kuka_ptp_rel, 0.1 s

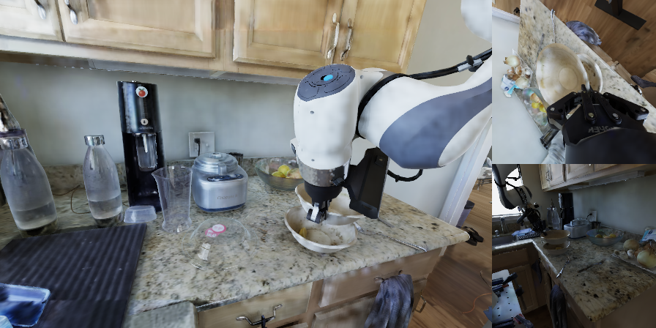R joints 4 21 49 -122 -52 112 53, 408 321 138, 29 -47 -83, -44 71 -55, 8. Camera 89 679 398, 87 -39 -31, -39 -92 5

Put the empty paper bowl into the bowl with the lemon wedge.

PTP_REL {A1 0.53, A2 0.44, A3 -0.16, A4 0.46, A5 -0.32, A6 -0.31, A7 0.13}
GRIP(0.1)
